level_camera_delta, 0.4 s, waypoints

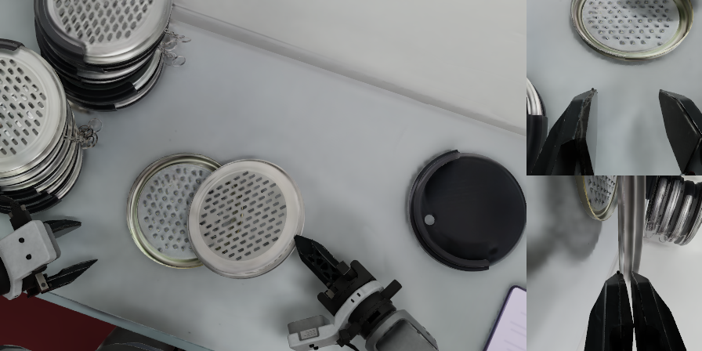R 46 913 80, -63 32 71, -31 -94 16, 4. L -220 948 82, 72 59 35, 45 -1 -89, 44. Camera 991, 0 98 17, 100 0 0

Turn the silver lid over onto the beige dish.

R456503506503499506496 L499500500500500500501
